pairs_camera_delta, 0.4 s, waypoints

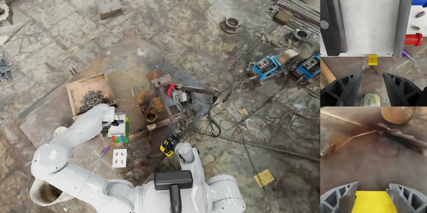R 39 242 1209, -48 -12 87, 68 -67 29, 46. L -343 140 1075, -25 41 88, 5 91 -41, 29. Camera 1213, -1 -41 -91

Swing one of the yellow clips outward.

R: position x=+9 y=+9 z=-1 rotation rx=-0.5 ry=+0.3 rz=+0.0 grip=-1 | L: rotation rx=+0.1 ry=+0.1 rz=+0.0 grip=+1
